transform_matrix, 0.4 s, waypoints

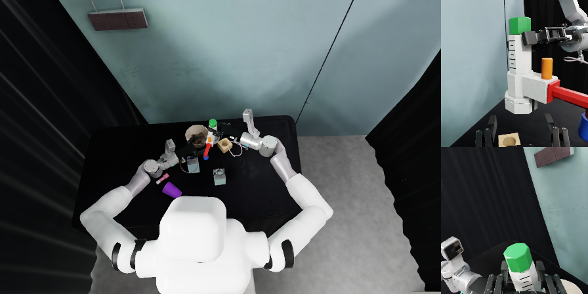R 552 -28 323, 42 90 -3, 87 -42 -25, 41. L 528 27 213, 49 -87 5, -87 -49 0, 71. Camera -96 -48 1296, 49 -1 -87, -1 -100 1
right matrix: 0.242 0.872 0.425 0.552 -0.079 -0.418 0.905 -0.028 0.967 -0.253 -0.032 0.323; gripper: 0.041
left matrix: -0.029 -0.871 0.490 0.528 0.045 -0.491 -0.870 0.027 0.999 -0.003 0.054 0.213; gripper: 0.071

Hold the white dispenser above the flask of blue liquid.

right matrix: 0.244 0.871 0.426 0.552 -0.079 -0.420 0.904 -0.028 0.967 -0.254 -0.034 0.323; gripper: 0.000
left matrix: -0.060 -0.880 0.472 0.526 0.083 -0.475 -0.876 0.021 0.995 -0.014 0.102 0.216; gripper: 0.072
